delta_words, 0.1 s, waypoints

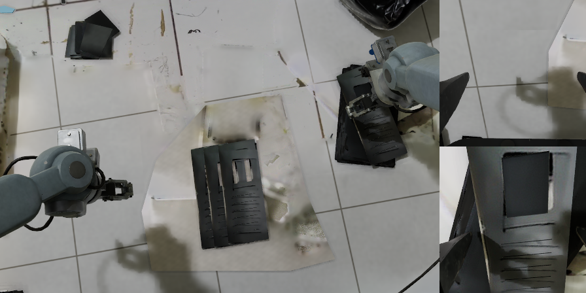R 349 1312 368, -1 100 0, 95 1 31, 100. L -239 1180 147, 0 100 0, 99 0 12, 101. Camera 1331, 0 98 21, 100 0 0

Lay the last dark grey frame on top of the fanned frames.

R right 2 down 5 near 1 tipaway 0 open 1 L right 0 tipleft 1 open 1
